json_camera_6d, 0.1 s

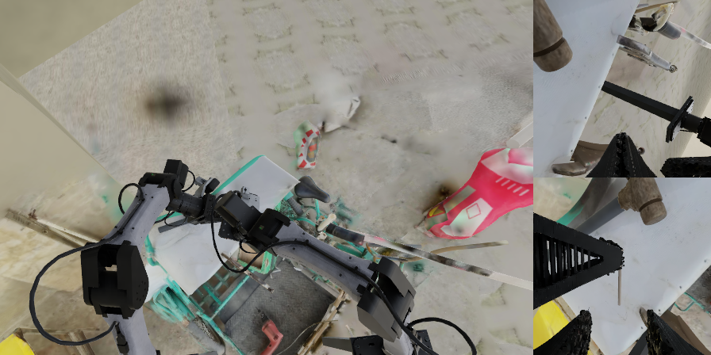R -100 139 819, -42 14 90, 88 31 37, 37. L -124 118 866, 78 37 51, 62 -32 -71, 3. Camera 916, -2 -47 -88
{"right": {"position": [-0.100, 0.139, 0.819], "rotation": [0.227, -0.941, 0.250, 0.877, 0.309, 0.367], "gripper": 0.037}, "left": {"position": [-0.124, 0.118, 0.866], "rotation": [0.105, -0.870, 0.481, 0.623, -0.320, -0.714], "gripper": 0.003}}

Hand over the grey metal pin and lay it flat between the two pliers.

{"right": {"position": [-0.108, 0.146, 0.831], "rotation": [0.227, -0.941, 0.250, 0.876, 0.310, 0.370], "gripper": 0.037}, "left": {"position": [-0.124, 0.118, 0.866], "rotation": [0.106, -0.871, 0.480, 0.623, -0.318, -0.715], "gripper": 0.000}}
